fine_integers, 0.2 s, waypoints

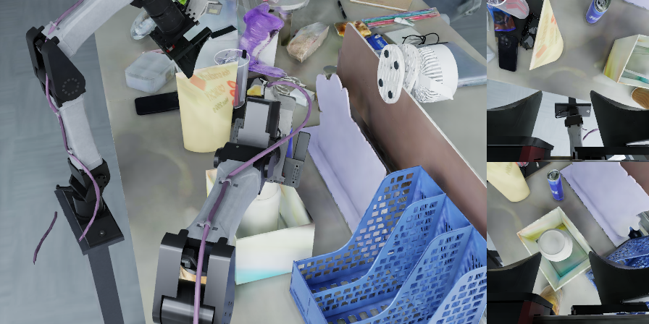R 299 0 252, 59 60 -54, 69 -72 -4, 87. L 276 355 305, 48 0 -88, 2 -100 1, 87. Camera -184 -772 1034, 37 67 -65, 88 -48 0
29864,4,25217,-22919,-8888,-12249,8700,27566,35478,30521,30398,374,7832,8700

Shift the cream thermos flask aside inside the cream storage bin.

29982,4319,24158,-21905,-10030,-12544,8700,27566,35478,30522,30397,374,7833,8700
